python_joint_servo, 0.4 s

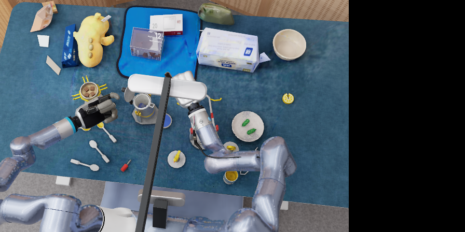R joints 60 -103 17 -81 -61 70 -51, 483 14 171, 31 50 -81, 66 50 56, 43, tips -17 95 123, -32 134 138, -27 82 75, -44 82 67, -61 88 57. L joints -3 -84 -57 -80 10 -38 -15, 386 194 232, 50 -47 73, 67 -32 -67, 34, tips 33 92 116, 58 127 135, 54 83 87, 90 89 99, 80 91 59. Camera -82 -48 1505, 32 3 -95, 11 -99 0
right.servo_j([1.050, -1.803, 0.299, -1.419, -1.072, 1.218, -0.886])
right.gripper.move(0.043)
right.move_thumb(-0.017, 0.095, 0.123)
right.move_index(-0.032, 0.134, 0.138)
right.move_middle(-0.027, 0.082, 0.075)
right.move_ring(-0.044, 0.082, 0.067)
right.move_little(-0.061, 0.088, 0.057)
left.servo_j([-0.059, -1.474, -0.992, -1.402, 0.172, -0.660, -0.256])
left.gripper.move(0.034)
left.move_thumb(0.033, 0.092, 0.116)
left.move_index(0.058, 0.127, 0.135)
left.move_middle(0.054, 0.083, 0.087)
left.move_ring(0.090, 0.089, 0.099)
left.move_little(0.080, 0.091, 0.059)

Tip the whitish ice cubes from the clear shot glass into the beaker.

right.servo_j([0.931, -1.776, 0.297, -1.359, -1.115, 1.224, -0.651])
right.gripper.move(0.000)
right.move_thumb(-0.018, 0.095, 0.123)
left.servo_j([-0.102, -1.509, -1.052, -1.332, 0.230, -0.669, -0.121])
left.gripper.move(0.031)
